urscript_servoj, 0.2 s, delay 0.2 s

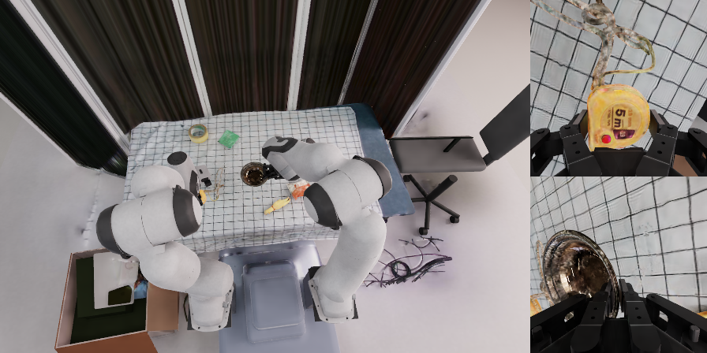R joints 43 9 -21 -140 71 149 -72, 464 -12 119, 11 52 -85, -18 -83 -53, 7. L joints -13 -4 23 -158 4 154 27, 385 310 99, 1 0 -100, -91 -40 0, 64. Camera -183 29 1250, 50 -2 -87, -6 -100 -1
servoj([0.7537, 0.1637, -0.3582, -2.4450, 1.2346, 2.6027, -1.2611]) # right
rq_move(234) # right
servoj([-0.2312, -0.0774, 0.4028, -2.7648, 0.0651, 2.6952, 0.4785]) # left
rq_move(64) # left

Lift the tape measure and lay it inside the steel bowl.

rq_move(254) # right
servoj([-0.1605, -0.0989, 0.4888, -2.7420, 0.1033, 2.6526, 0.6052]) # left
rq_move(184) # left
